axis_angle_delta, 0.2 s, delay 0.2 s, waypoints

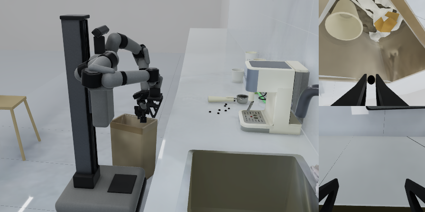R 308 -190 -15, 0 -1 -100, 3 100 -1, 89. L 127 387 -285, -31 43 -85, -92 -35 16, 12. Camera 484 -1691 573, -9 93 -34, 99 10 0

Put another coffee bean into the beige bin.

left position: 4.5 -1.9 8.6; rotation: -0.47 -0.63 0.62 12.4; gripper: 2.4
